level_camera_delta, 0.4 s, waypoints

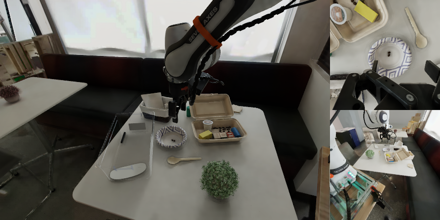R 36 410 559, 1 100 0, -44 0 -90, 87. Camera 580, -3 56 83, 100 6 0

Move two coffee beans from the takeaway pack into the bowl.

done
